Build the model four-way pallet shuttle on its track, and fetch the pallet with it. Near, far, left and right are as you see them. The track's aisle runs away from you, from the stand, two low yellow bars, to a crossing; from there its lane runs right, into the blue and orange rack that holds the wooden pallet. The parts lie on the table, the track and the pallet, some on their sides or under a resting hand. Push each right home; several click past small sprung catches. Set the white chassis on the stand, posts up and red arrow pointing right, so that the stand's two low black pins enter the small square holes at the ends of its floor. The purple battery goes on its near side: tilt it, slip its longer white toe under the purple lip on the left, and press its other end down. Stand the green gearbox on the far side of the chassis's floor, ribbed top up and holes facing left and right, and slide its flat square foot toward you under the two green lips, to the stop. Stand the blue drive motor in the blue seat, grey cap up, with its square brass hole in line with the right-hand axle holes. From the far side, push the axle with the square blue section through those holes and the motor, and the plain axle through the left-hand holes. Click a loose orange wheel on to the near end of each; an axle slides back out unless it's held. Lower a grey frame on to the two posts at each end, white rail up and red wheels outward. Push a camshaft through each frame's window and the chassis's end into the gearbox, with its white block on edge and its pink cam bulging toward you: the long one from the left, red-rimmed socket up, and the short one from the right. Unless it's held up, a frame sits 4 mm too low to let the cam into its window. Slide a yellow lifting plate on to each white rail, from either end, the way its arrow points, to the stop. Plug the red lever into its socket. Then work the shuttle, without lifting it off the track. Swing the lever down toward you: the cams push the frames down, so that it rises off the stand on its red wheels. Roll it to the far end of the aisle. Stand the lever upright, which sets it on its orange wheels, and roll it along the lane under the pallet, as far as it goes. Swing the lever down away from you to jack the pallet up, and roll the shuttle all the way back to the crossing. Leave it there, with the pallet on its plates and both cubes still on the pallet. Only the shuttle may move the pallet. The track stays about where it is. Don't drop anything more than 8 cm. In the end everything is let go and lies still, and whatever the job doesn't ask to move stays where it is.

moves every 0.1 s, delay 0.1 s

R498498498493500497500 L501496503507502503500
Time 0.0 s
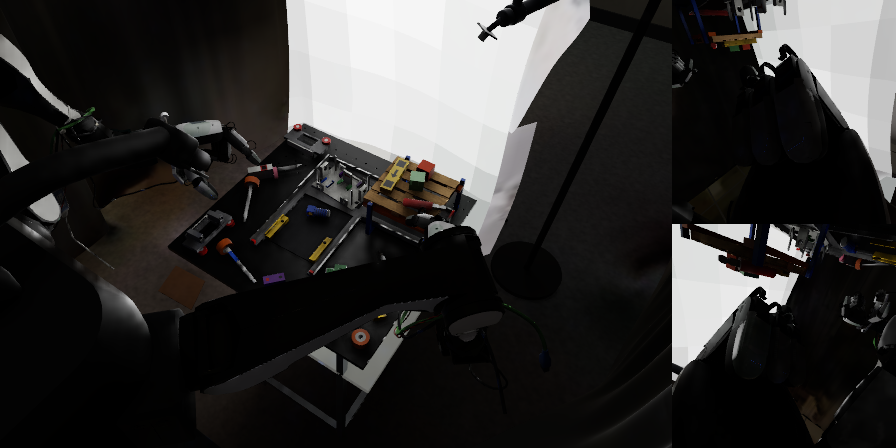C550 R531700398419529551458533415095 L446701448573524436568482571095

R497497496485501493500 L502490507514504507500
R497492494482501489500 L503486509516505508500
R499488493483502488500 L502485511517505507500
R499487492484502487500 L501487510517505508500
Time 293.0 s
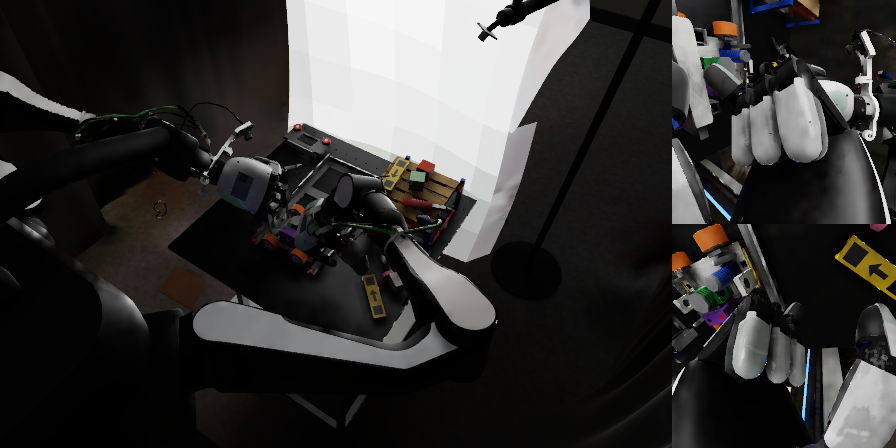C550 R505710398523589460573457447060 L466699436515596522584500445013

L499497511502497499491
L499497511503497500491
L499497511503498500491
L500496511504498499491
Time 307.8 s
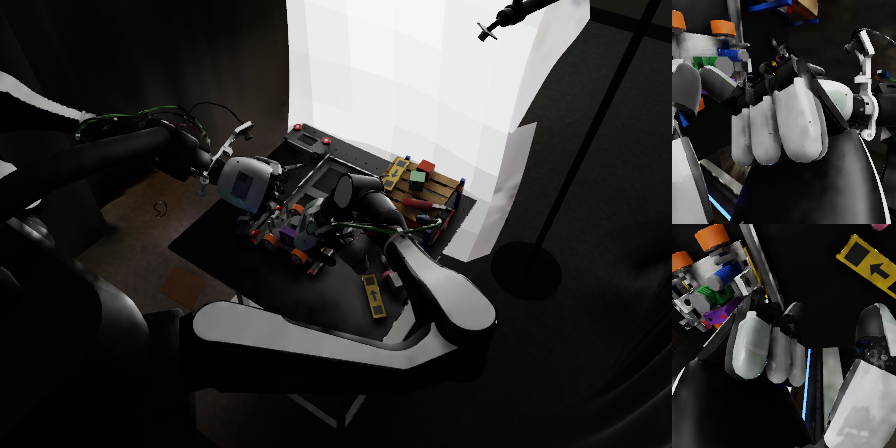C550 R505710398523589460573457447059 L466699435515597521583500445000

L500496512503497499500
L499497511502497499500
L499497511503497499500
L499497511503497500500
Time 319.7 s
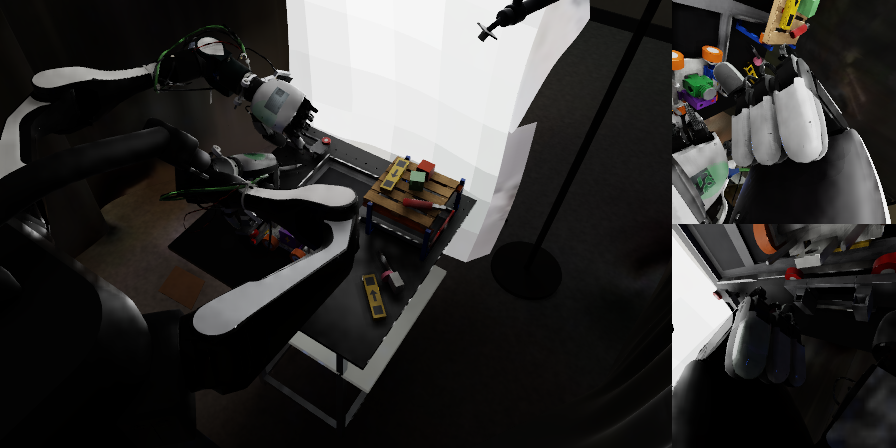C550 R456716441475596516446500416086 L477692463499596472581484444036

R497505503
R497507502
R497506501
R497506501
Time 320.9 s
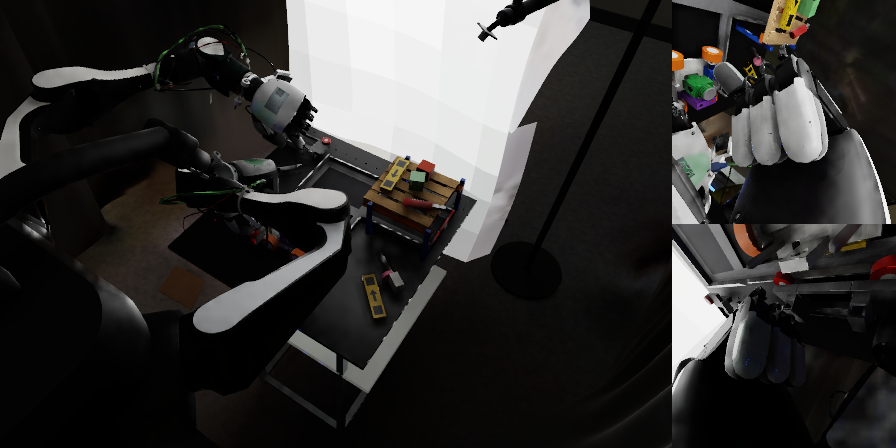C550 R455721442475596515446499416086 L477692463499596472581484444036

hold
R499501500501500500460
R499501500500500500460
R500501499500500500460
R500501499500500500460
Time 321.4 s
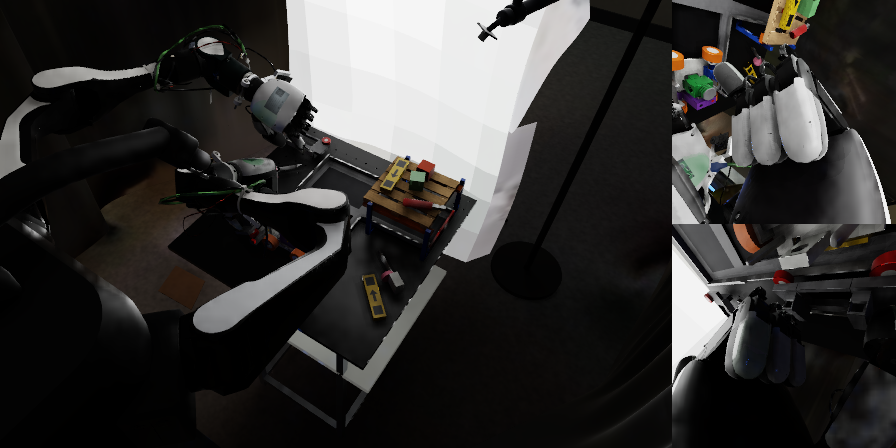C550 R454721442475596516446500416073 L477692463499596472581484444036

R501501499499500500460
R500501499499500500460
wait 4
R500489499
R500476499
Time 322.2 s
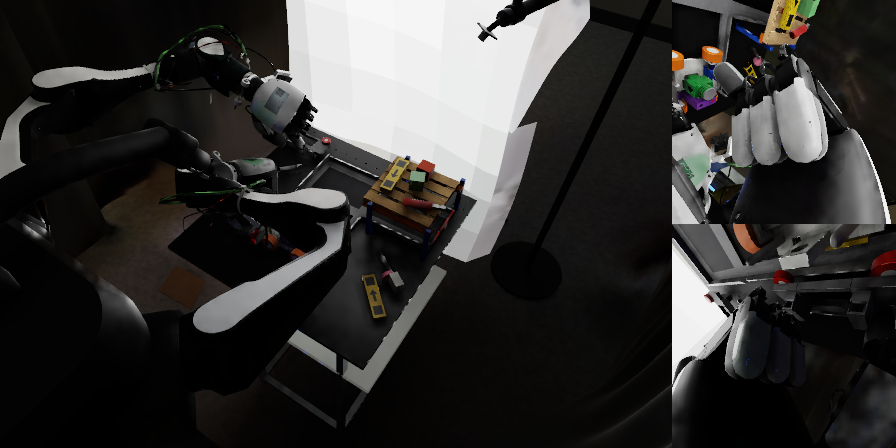C550 R454721442475596514446499416073 L477692463499596472581484444036

R500479501
R502488504
R503497502
R503499500
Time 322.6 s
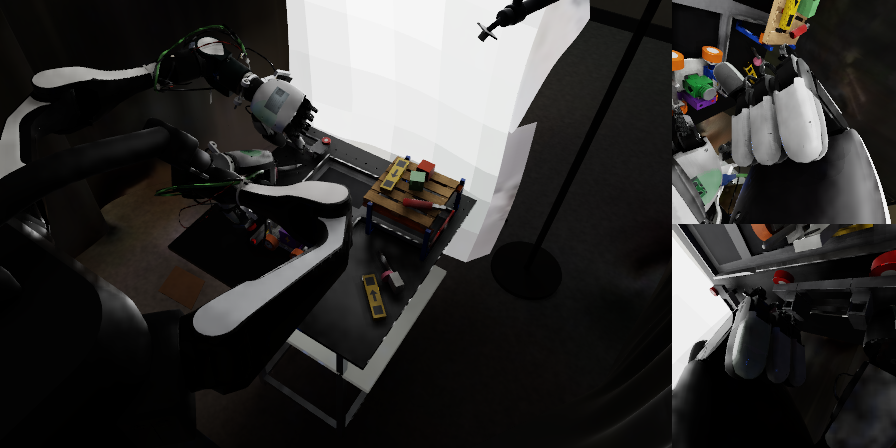C550 R454716442474596515446498416073 L477692463499596472581484444036

R502499500
R502499501
R501499501
R502499501
R501498501
R501498501
R501499501
R502499501
R501499501
R501499501
R501498501
R501498501
R502499501
R501499501
R501499501
R501499501
R501499501
R501498501
R501498501
hold
R501487496505496504490
R500475492509491509490
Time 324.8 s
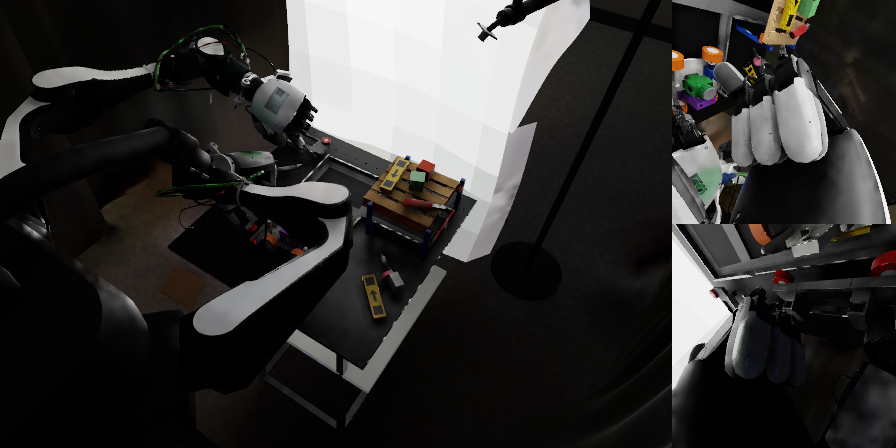C550 R453715441473595516448499415073 L477692463499596472581484444036

R502467486510489512490
R506466482510489512490
R509478487506494507490
R510483484504495509490
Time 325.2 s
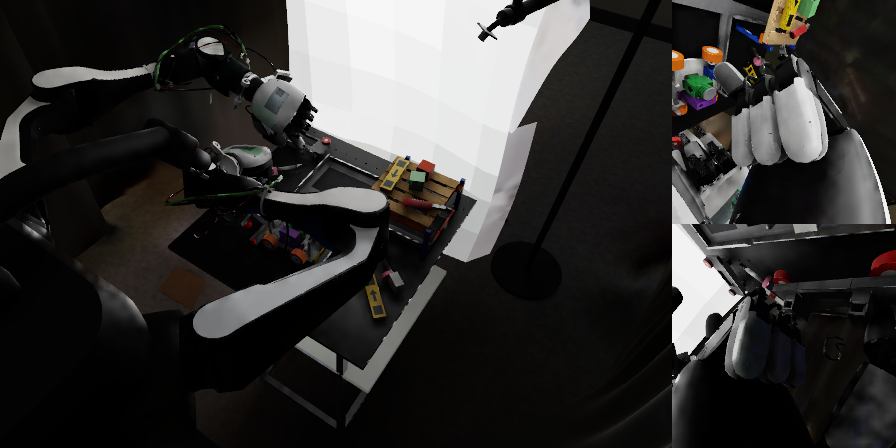C550 R452704435457588521460503408073 L477692463499596472581484444036

R506481479504493513490
R511481479503492516490
R521485484501494518490
R528489488499497518490
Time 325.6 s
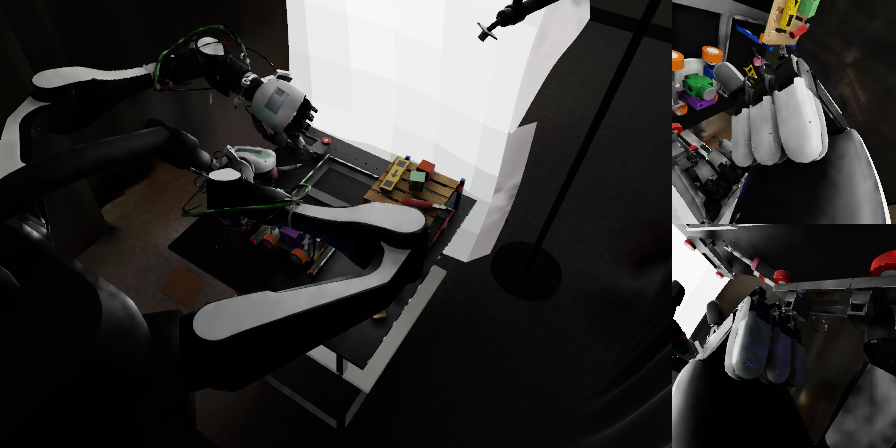C550 R452698427437575517472498404073 L477692463499596472581484444036

R530491490498498518490
R529492493497500519490
R528493495496501520490
R528495496495502519490
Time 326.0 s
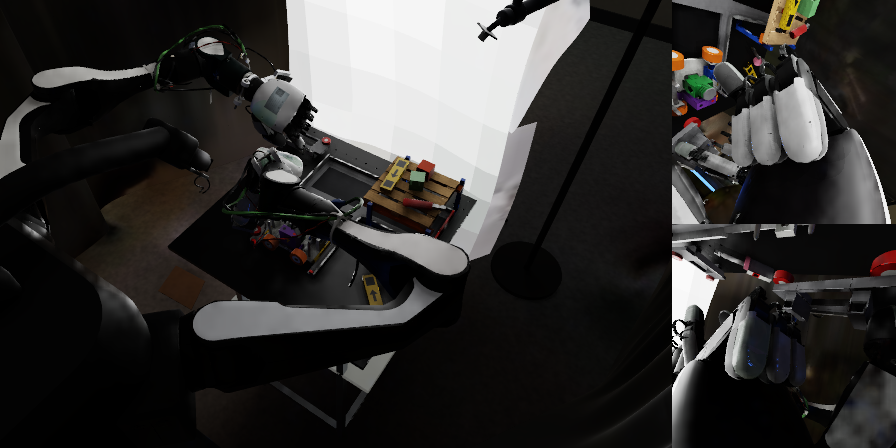C550 R460695424419557512477488403073 L477692463499596472581484444037

R528495496496503519490
R525495496496504520490
R524495496496505520490
R523495497496506519490
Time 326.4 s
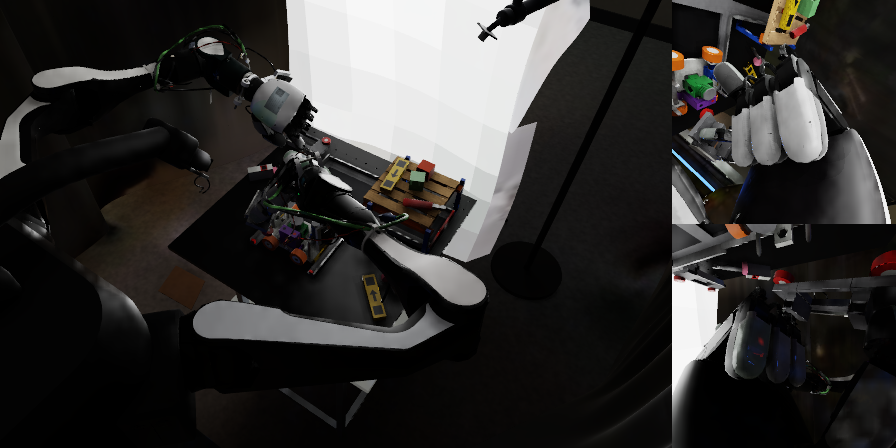C550 R468693422407535512479476405073 L477692463499596472581484444037

R523495497496506519490
R519496493497507519490
R516495491497510521490
R515498488498508516490
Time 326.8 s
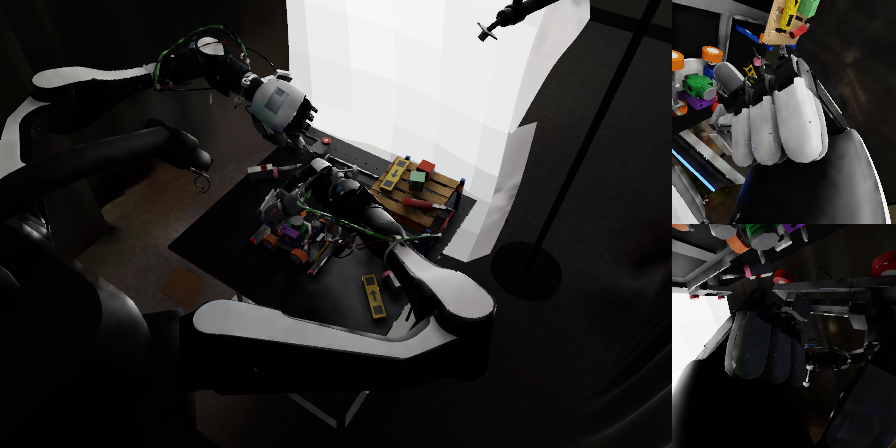C550 R474692420402511519479465409073 L477692463499596472581484444037

R514500488499508514490
R512499491499509512490
R509496494498510512490
R507494495498511514490
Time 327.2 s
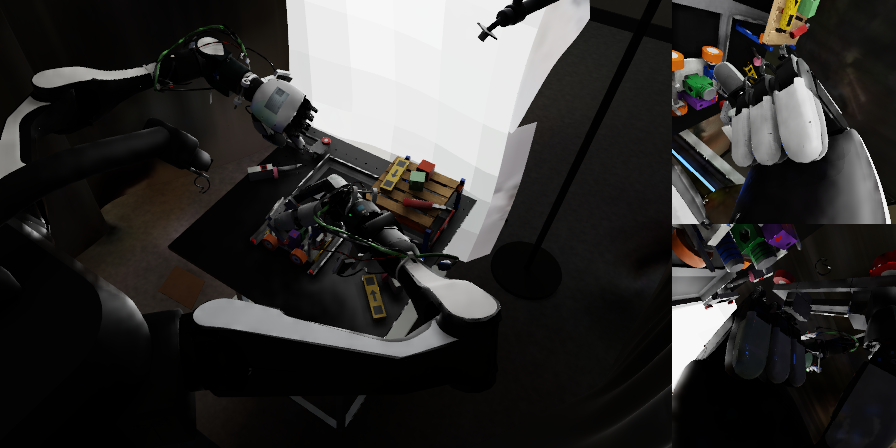C550 R479693416403499526476460411073 L477692463499596472581484444037

R507495494498511513490
R511497490497512512490
R513496488497514514490
R515498487496515513490
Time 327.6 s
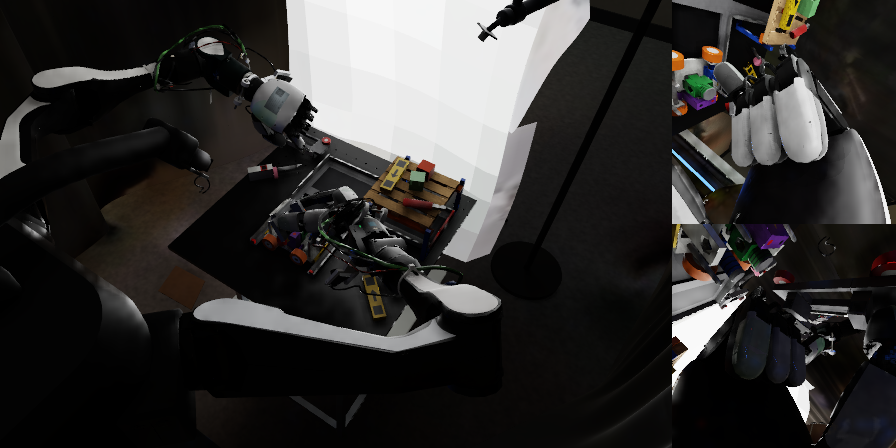C550 R482692412410483541471453417073 L477692463499596472581484444037

R515499487496516512490
R515500487495517510490
R515502487495518509490
R512504489495517508490 L505502486496501501500
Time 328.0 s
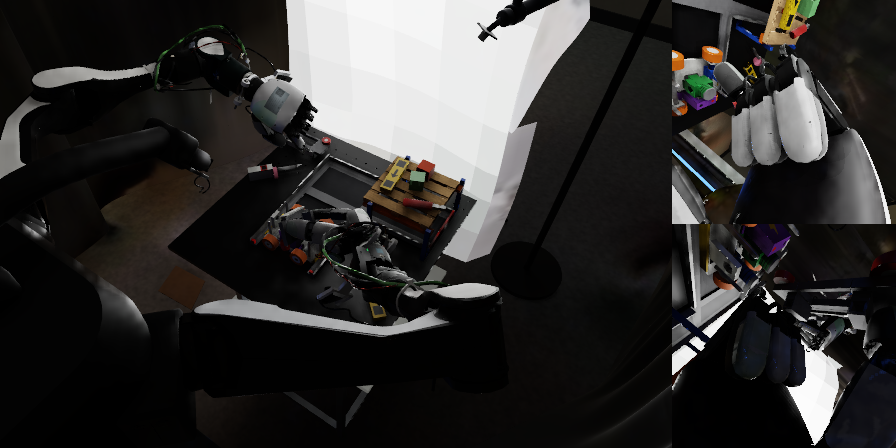C550 R487693407424475560462442428073 L477692463499596472581484444037

R510506491495514506490 L510505472492502501500
R507506493496512506490 L513505466491503501500
R507507493496512505490 L513506462491503502505
R507510493495513504490 L514505462491503502505
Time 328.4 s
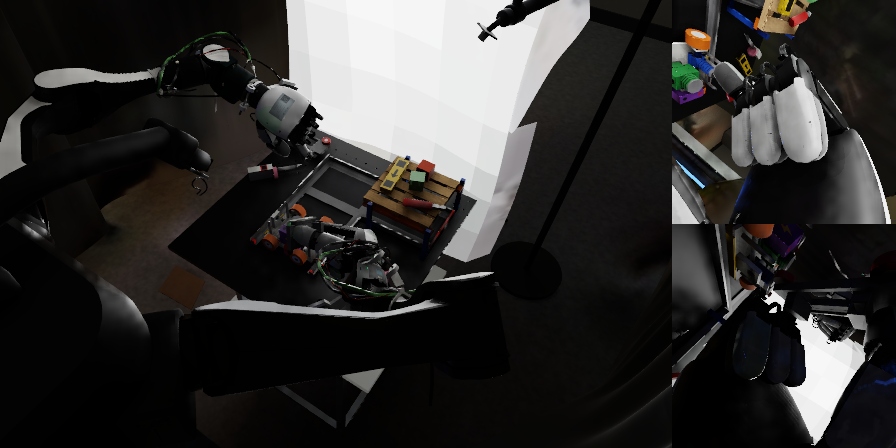C550 R490695404438474574455435439073 L480693453498593462581480445037

R506510493495512504490 L513505465491503502505
R506511493495512504490 L513506464491503502505
R505514493494512504490 L513506463491503502505
R504514493494511504490 L512506464491504502505
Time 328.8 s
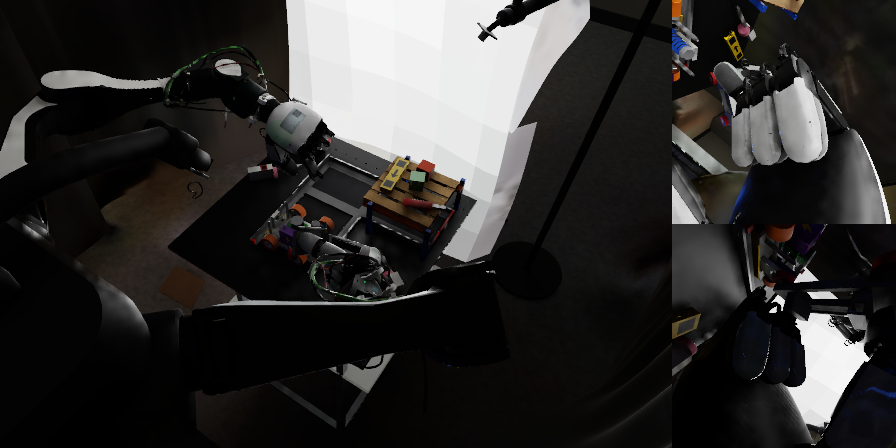C550 R493700401452478585449429452073 L485695440494587452580475445037

R504515493494511503490 L513506463491504501505
R505516493494512503490 L513506464491503501505
R504515493494511503490 L512505466492503502505
R501510495496507502490 L508503477494502502505
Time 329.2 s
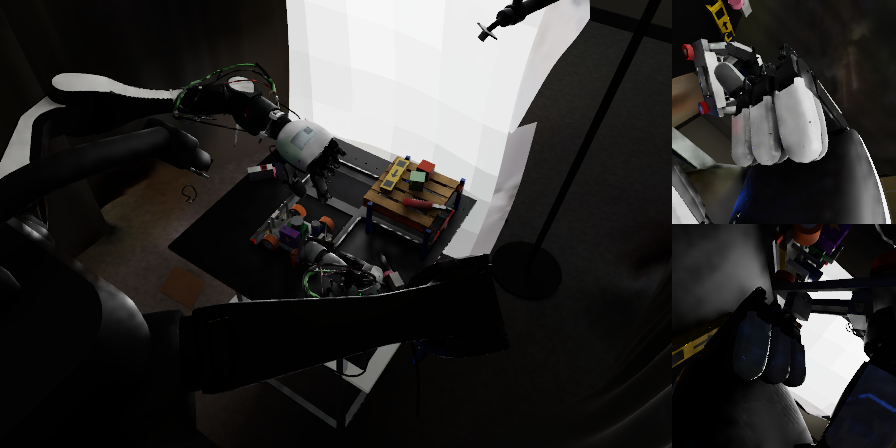C550 R495706398466484593445423467073 L489696427490581442579471446038

R499504498499503501490 L506503481495502501500
L505503482496501501500
L505503483496501501500
L505502484496502501500
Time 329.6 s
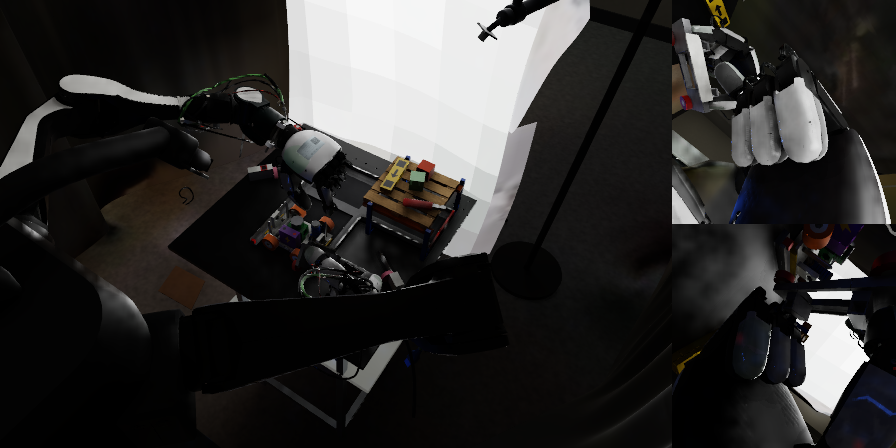C550 R495707398468485594445423469073 L492697421489578438578469446038

L504502487496501501500
L503502489497501501500
L502502491
L502502490498501500500
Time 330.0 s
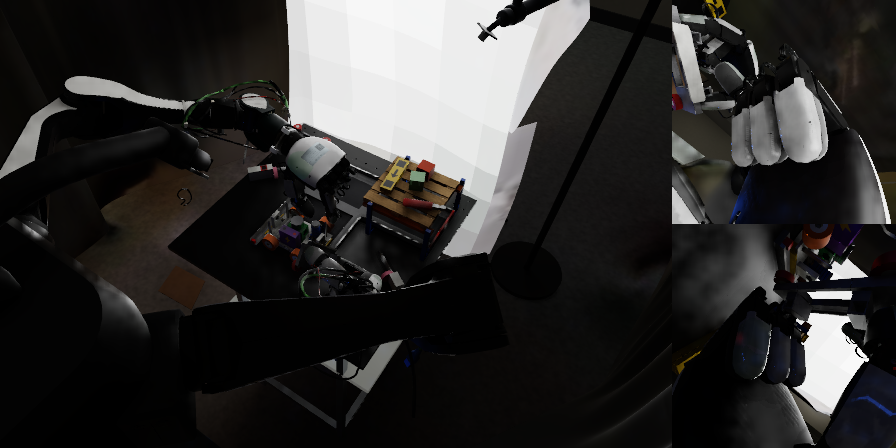C550 R495707398469485594445423469073 L493698418487576436578468446038

L503502490497501500500
L502501492
L501501495
L500501498
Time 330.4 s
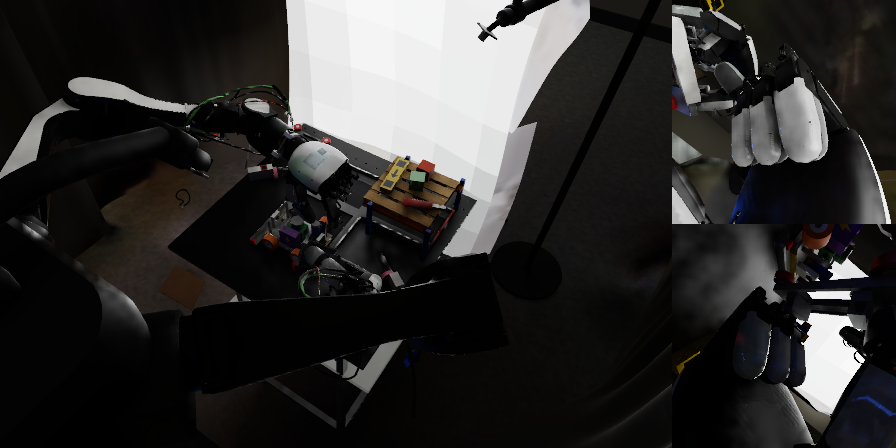C550 R495707398469485594445423469073 L494698415487574434578466447038

L500500498
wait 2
L500504492499501500487
L501508486498502500487
L501510482497502501492
